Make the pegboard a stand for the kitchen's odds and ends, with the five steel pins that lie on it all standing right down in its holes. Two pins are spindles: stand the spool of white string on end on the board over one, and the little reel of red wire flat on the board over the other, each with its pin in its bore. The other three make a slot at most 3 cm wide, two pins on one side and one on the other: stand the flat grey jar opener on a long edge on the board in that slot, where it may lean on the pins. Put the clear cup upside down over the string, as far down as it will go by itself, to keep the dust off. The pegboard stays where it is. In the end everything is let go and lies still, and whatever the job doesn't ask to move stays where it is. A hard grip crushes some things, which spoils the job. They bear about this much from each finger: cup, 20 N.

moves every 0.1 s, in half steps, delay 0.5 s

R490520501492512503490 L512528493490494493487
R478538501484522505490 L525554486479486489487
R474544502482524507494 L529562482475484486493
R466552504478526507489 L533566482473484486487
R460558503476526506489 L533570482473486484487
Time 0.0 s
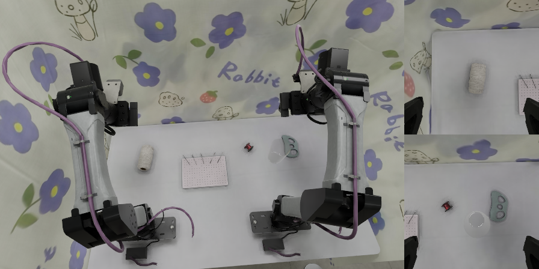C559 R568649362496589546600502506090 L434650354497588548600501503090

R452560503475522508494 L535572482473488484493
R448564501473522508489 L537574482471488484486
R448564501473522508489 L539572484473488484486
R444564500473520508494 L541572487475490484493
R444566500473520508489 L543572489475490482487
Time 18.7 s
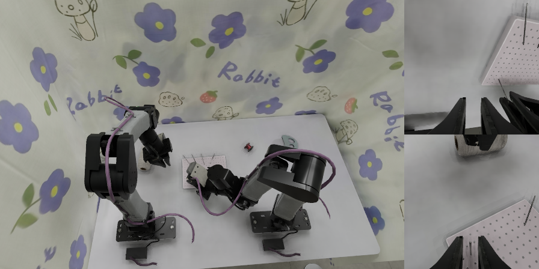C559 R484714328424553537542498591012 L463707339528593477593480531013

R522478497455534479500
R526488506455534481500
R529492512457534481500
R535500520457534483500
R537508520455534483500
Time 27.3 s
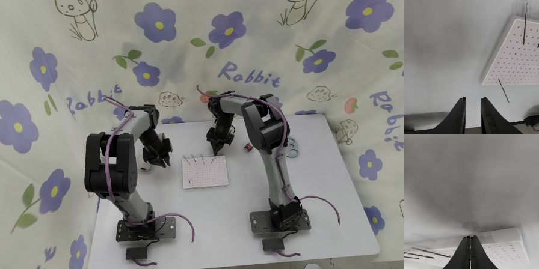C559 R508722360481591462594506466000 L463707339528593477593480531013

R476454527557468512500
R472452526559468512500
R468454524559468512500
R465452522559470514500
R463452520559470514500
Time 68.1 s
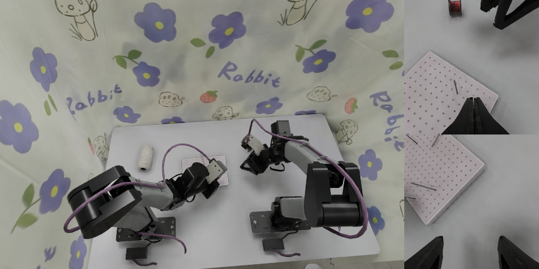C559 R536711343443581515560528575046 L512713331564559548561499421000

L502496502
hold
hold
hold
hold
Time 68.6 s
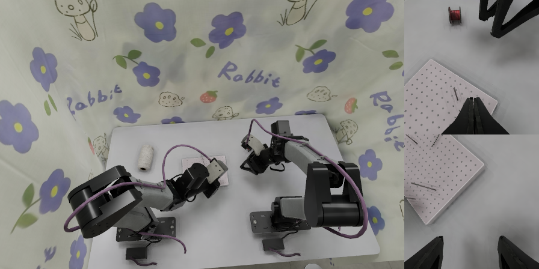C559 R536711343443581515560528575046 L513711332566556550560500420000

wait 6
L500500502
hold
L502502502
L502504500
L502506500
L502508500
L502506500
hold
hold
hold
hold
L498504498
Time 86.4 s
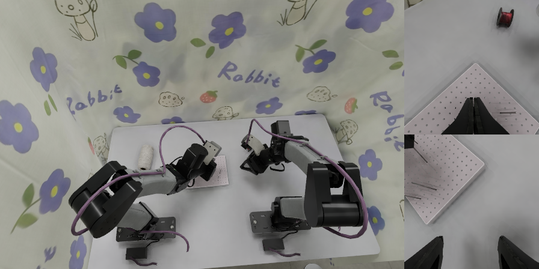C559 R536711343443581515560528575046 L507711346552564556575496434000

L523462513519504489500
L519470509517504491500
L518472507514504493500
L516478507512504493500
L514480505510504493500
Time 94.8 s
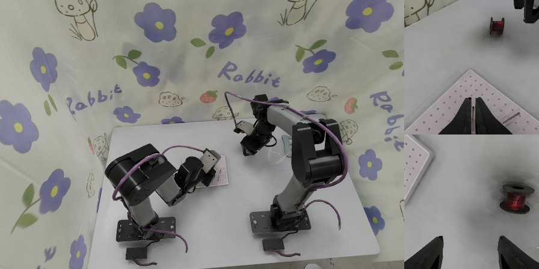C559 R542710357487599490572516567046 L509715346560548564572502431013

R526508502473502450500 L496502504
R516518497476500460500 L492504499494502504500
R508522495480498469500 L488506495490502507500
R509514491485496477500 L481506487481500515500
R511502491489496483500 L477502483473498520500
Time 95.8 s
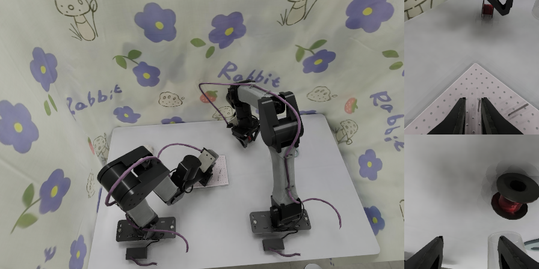C559 R544715367526591467576502565046 L506714346558553562573501432013

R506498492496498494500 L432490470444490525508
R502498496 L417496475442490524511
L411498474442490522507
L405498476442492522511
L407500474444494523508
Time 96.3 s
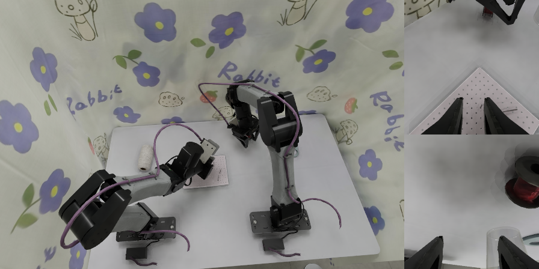C559 R545714366529589465576501565046 L503704348550566556576497435022

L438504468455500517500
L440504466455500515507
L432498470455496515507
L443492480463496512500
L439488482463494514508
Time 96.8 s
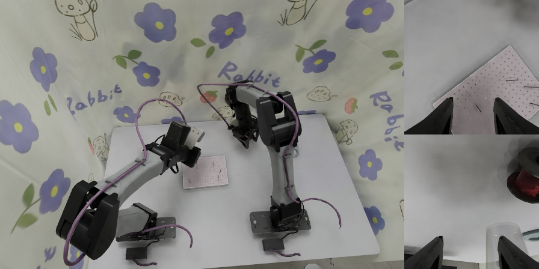C559 R545714365531588465576500565046 L485700351534585540585490449040

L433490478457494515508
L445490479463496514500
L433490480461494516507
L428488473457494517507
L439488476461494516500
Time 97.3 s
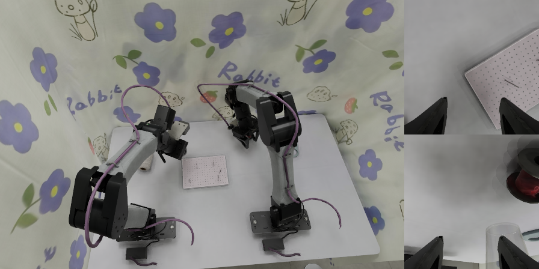C559 R545714366531588465576500565046 L473700352524594524589488456050

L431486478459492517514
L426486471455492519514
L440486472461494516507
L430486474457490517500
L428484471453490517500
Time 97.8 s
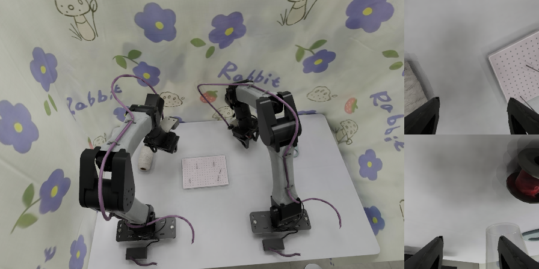C559 R545714366531588465576500565046 L460700355515599507594488467060

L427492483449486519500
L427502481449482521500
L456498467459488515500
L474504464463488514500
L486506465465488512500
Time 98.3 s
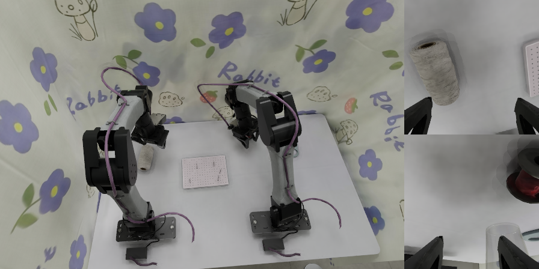C559 R545714366531588465576500565046 L448700358506599489596491475074

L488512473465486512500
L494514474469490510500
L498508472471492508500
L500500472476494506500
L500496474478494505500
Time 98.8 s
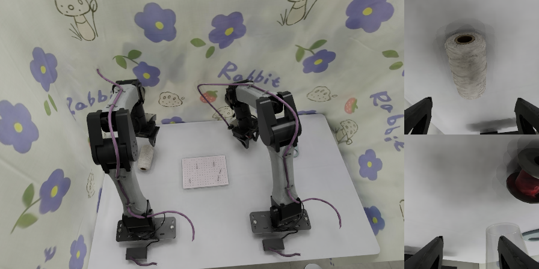C559 R545714366531588465576500565046 L439704360499596472599497484074

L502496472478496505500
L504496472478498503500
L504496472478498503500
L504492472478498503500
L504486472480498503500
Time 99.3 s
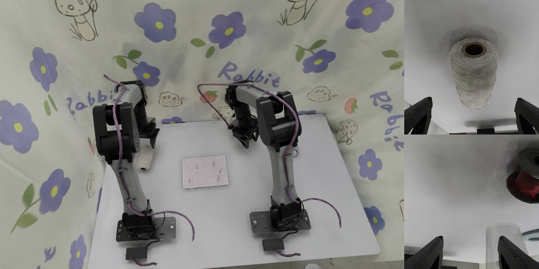C559 R545714366531588465576500565046 L437710361497593464599499489074

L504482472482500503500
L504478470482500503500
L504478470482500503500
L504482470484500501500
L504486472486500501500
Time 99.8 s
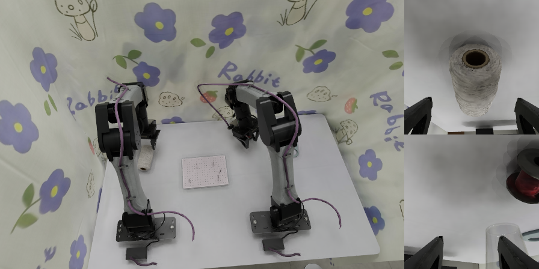C559 R545714366531588465576500565046 L437713361497592461600499491074

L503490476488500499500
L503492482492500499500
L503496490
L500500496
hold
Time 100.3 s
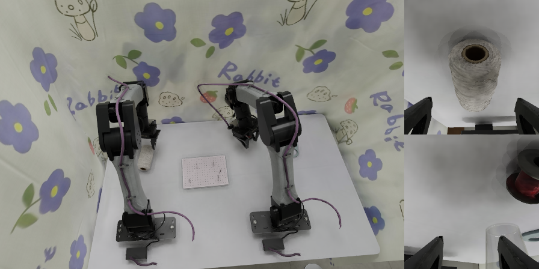C559 R545714366531588465576500565046 L438711359496591458600500491074

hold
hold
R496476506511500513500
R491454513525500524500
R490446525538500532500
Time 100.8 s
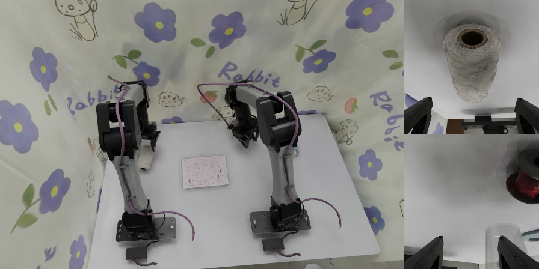C559 R545714366531588465576500565046 L438710357496589454600500491074

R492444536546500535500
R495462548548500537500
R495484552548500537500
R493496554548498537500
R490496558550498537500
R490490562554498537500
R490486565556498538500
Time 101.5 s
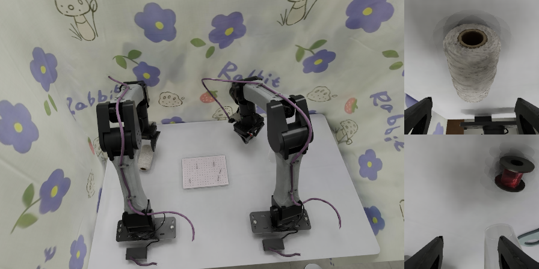C559 R544706369516597483577498564046 L438710357496589454600500491074

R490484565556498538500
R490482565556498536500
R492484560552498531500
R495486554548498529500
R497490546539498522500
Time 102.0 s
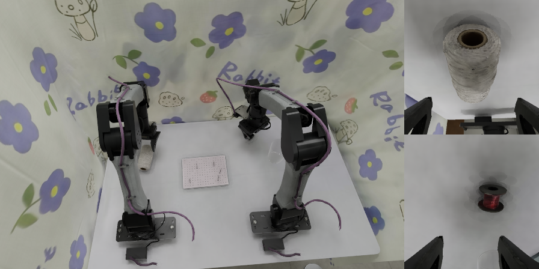C559 R545709375496600505579500561046 L438710357496589455600500491074

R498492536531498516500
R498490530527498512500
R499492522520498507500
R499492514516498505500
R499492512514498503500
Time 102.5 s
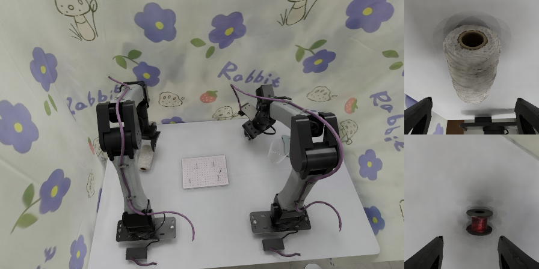C559 R546712379481595525581501559046 L438711357496589455600500491074

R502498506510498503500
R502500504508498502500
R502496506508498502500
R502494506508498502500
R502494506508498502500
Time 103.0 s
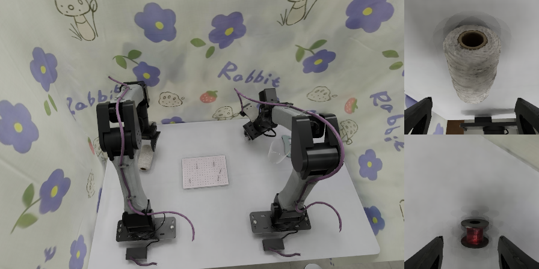C559 R546714381478593530581500559046 L438711357496589455600500491074

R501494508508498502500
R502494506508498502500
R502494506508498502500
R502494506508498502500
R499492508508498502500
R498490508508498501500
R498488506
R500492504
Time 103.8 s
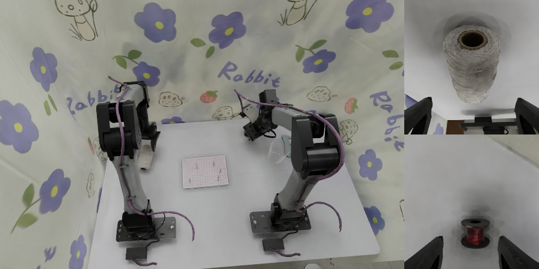C559 R546715380478593530581501559046 L438711357496589455600500491074

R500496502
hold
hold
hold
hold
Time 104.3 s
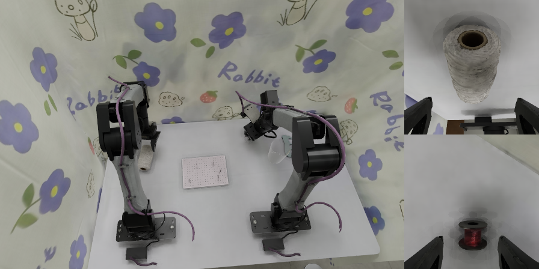C559 R546714382477591533580499560046 L438711357496589455600500491074

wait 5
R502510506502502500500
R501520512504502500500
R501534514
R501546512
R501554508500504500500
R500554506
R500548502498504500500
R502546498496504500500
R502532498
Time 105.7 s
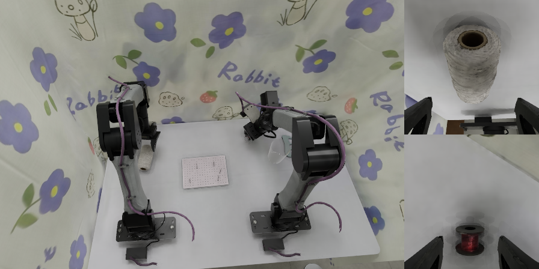C559 R546716383477591535580498560046 L438711357496589455600500491074

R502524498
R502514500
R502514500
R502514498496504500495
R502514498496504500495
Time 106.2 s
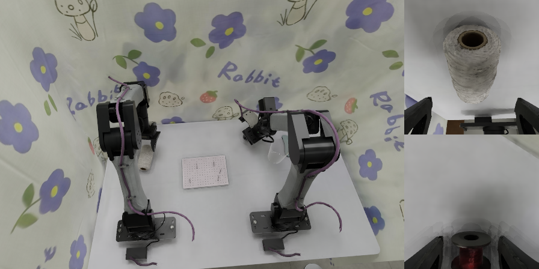C559 R546724382477591533581499559046 L438711357496589455600500491074

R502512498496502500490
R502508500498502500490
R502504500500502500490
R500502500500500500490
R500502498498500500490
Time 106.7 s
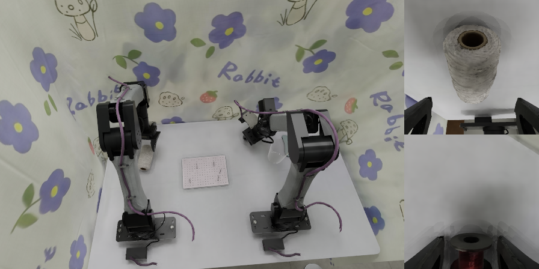C559 R546725382477591533581499559042 L438711357496589455600500491074

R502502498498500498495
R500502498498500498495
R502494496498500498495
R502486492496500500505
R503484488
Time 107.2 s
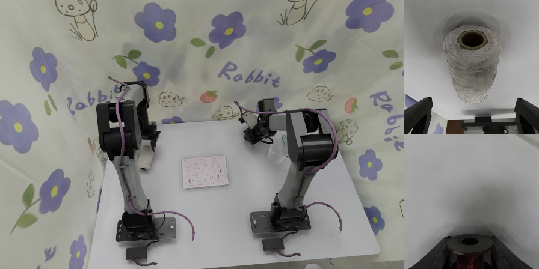C559 R546726382477591533582499558032 L438711357496589455600500491074

R501482482500500500500
R502482476
R502482468
R502482470
R502482472
R502482474
R502482474
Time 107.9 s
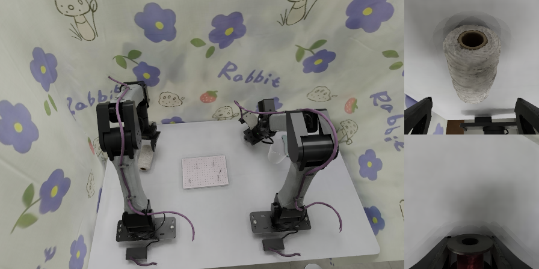C559 R546726380477592532582500558032 L438711357496589455600500491074

R502482476
R501482478
R501486490506500500500
R498488500508500501500
R500494506506500500500
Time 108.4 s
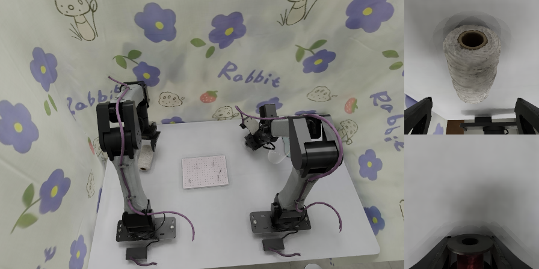C559 R547726373477592531582501558032 L438711357496589455600500491074

R500498502
hold
hold
R500498498502500500514
R500498498502500500515
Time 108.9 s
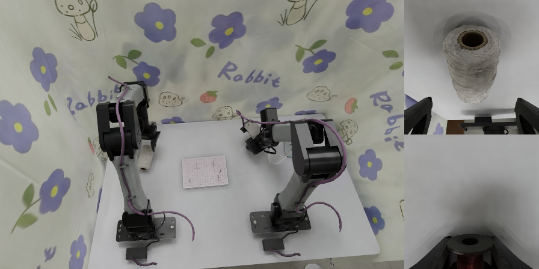C559 R547726370477592531582500558032 L438711357496589455600500491074

R500498498500500500510
hold
hold
hold
hold
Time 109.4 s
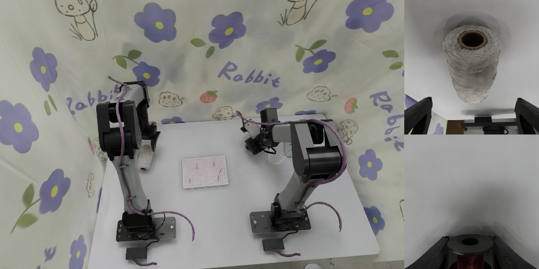C559 R547726371477592533582500558045 L438711357496589455600500491074

hold
R501484486494500498500
R502472476488500497500
R508468470477500489500
R513466479471502480500
R511468491468500474500
R509476489462500472500
R507486482456500469500
R509490477454500469500
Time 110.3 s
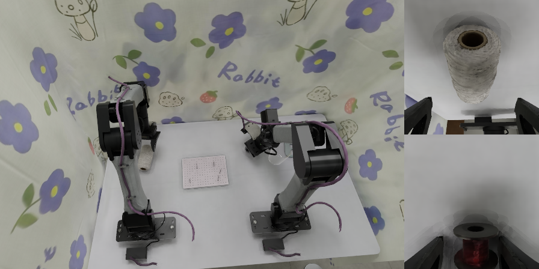C559 R548724367479594527582502557046 L438711357496589455600500491074

R510488475454500469500
R510484475454500469500
R510484475452500469500
R510482475452500467500
R510480473452500467500
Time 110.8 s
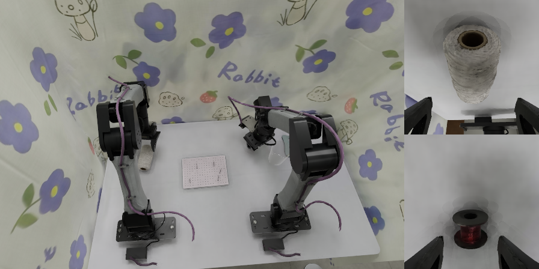C559 R549719369495599509582499558046 L438711357496589455600500491074

R512478471450500467500
R510480473454500469500
R509482477456500471500
R505486480467498478500
R503490486477498487500
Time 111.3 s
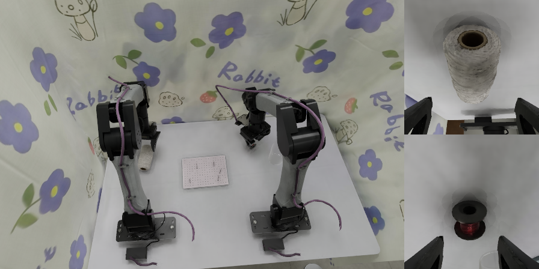C559 R549716369514597482582499558046 L438711357496589455600500491074

R501492488485498491500
R498496496488496493500
R496498496490496495500
R496498494490496495500
R499498492492498496500
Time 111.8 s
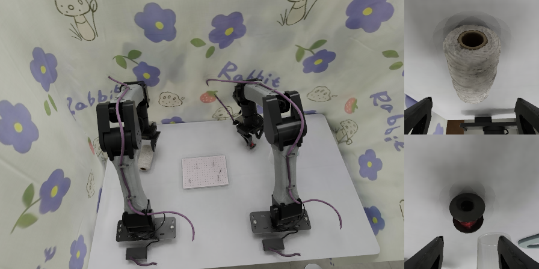C559 R549715369525591466582499558046 L438711357496589455600500491074

R501496492492498498500
R501498492492498498500
R501498492492498498500
R501498492492498498500
R498498494494498498500
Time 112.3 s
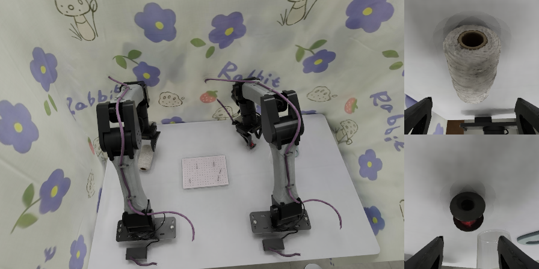C559 R549715370526590465581499558046 L438711357496589455600500491074

R498498496
hold
hold
hold
hold
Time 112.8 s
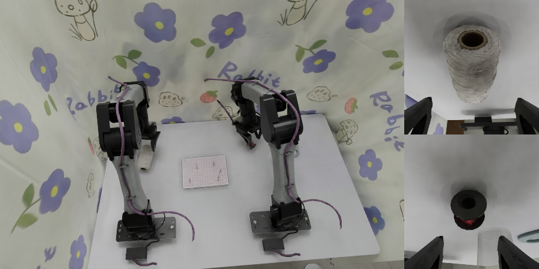C559 R549715369527589463581500558046 L438711357496589455600500491074

hold
R500514506504500502500 L500514504
R499526510 L499528510504498500500
R499536510 L499540510
R500544506 L499550508502496500500
R500536504 L499544508
R502532502 L499542508
R502528502 L500538506
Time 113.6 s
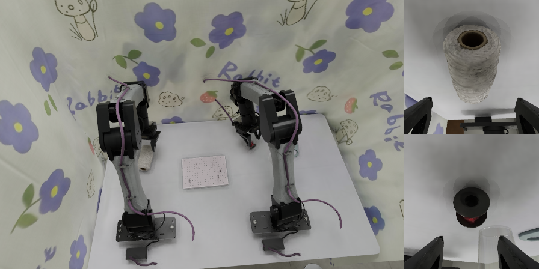C559 R548715369528588462581500559046 L438711357496589455600500491074

R502528500 L500538504
R502528500 L500536502
R502526498 L500534500496496502500
R504526494500502502500 L500534498494496502500
R504524492 L500534494494496502500
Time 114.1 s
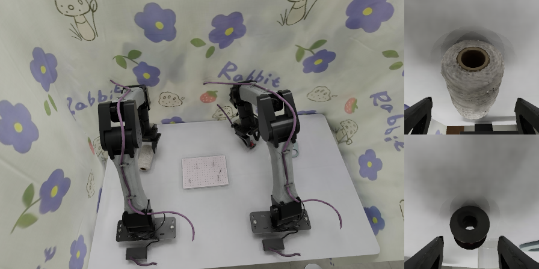C559 R548720370528589463581499559046 L438716358496590456600500491074

R504520494 L500528496
R504516496 L500520498
R502514498 L500518500
R502512498 L500516502
R502512496 L500516500
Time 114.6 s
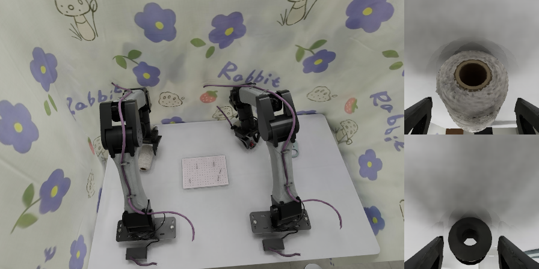C559 R548723369528588462581500559046 L438720357496589454600500491074

R502512496500502502495 L500516500498498500495
R502508498500502502495 L500514500498498500495
R500504502500500502490 L500510500498498500490
R500504500500500502490 L500504500500498500490
R498502498500500502490 L500500500500500500490
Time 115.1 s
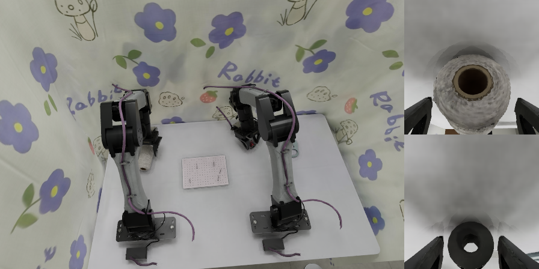C559 R548724369528588463581499559046 L438721357496589454600500492074

R498502498498500500490 L500498500500500500490
R498500498498500500490 L500498500500500500490
R500500498498500500495 L500498500500500500490
R500500498498500500495 L500498500500500500490
R500500500500500500495 L500498500500500500495
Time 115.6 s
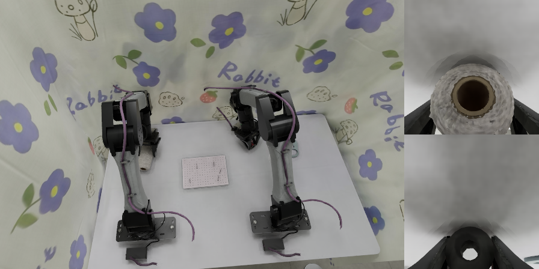C559 R549725369528589463581499558032 L438723357496588453600500492058

R500500498500500500505 L500498500500500500495
L500498500500500500495
L500498500500500500505
hold
hold
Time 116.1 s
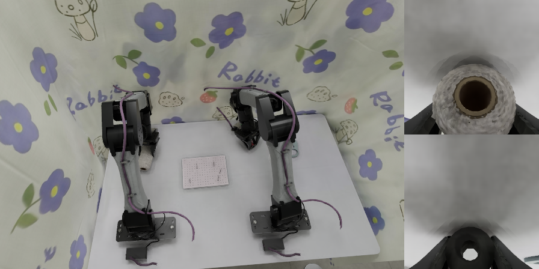C559 R549725369528589463581499558032 L438723357496588453600500492051

R498482498502500502500
R498464498504500504500
R488446501515500513500
R480426507529500522500
R459414509544504529500
R443418516554506533500
R425436507556508534500
R410452500556508534500
R424468505544508527500
R423466507544510527500
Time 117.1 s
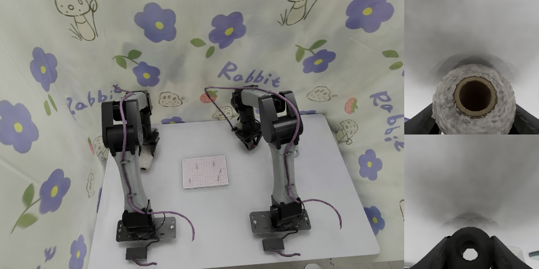C559 R547719366522592468581501558032 L438723357496588453600500492051

R419464507546512529500
R432466504541510525500
R420458501544510529500
R416458503548512531500
R430462504542510529500
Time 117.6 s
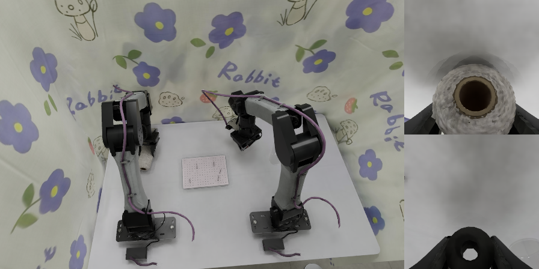C559 R537712361507599491582499557032 L438723357496588453600500492051

R422456503544512531500
R415454507550514533500
R427458507542512529500
R423452507546514531500
R419446511550516535500
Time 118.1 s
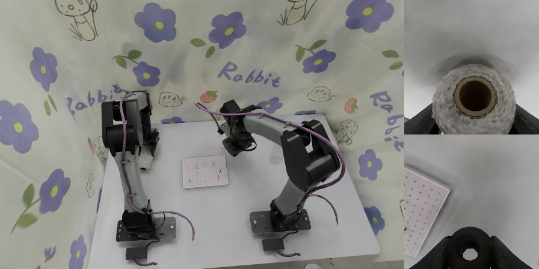C559 R525710352496600509582498557032 L438723357496588453600500492051

R431450512546516531500
R423442507548514535500
R417438511552518539500
R427442511546516535500
R421436507548516539500
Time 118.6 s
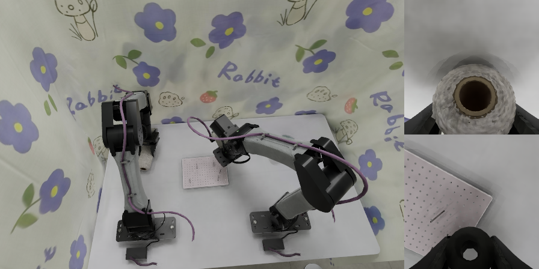C559 R514708346485595526583498555032 L438723357496588453600500492051

R415430509549518545500
R425432507546516541500
R420428503545514545500
R416424501547516549500
R426432499539514545500
